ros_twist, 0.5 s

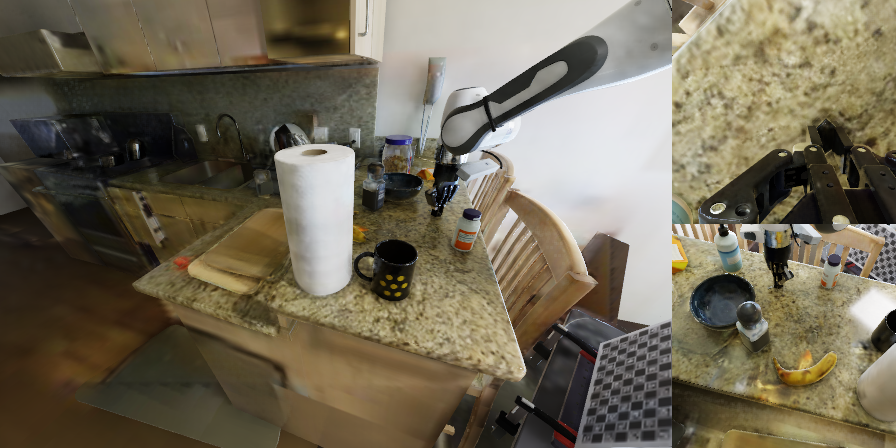R 582 -99 17, 0 0 -100, 16 99 0, 17. Camera 280 559 378, 67 -52 -53, -63 -78 -2

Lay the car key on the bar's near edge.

twist: {linear: {x: 0.000, y: 0.001, z: 0.078}, angular: {x: 0.00, y: 0.00, z: 0.00}}
gripper: {position: 0.000}
